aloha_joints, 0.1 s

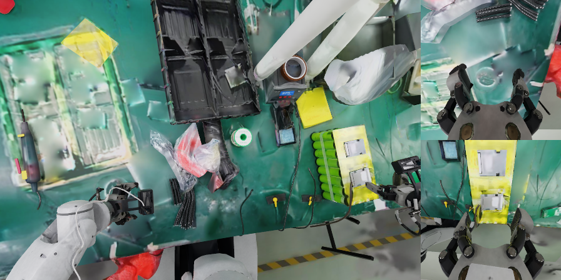R joints -41 19 34 -112 6 -4 53, 330 -486 234, 32 7 -94, 21 -98 0, 93. L joints 60 -7 -34 -113 55 -44 -22, 270 304 100, 4 -40 -92, -100 -9 0, 94. Camera 444 192 965, 2 -16 -99, 0 -99 16
[1.054, -0.119, -0.590, -1.968, 0.961, -0.765, -0.376, 0.78, -0.709, 0.338, 0.596, -1.959, 0.105, -0.067, 0.932, 0.78]

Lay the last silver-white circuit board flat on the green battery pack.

[1.054, -0.119, -0.590, -1.968, 0.961, -0.765, -0.376, 0.78, -0.699, 0.350, 0.611, -1.963, 0.116, -0.074, 0.945, 0.79]
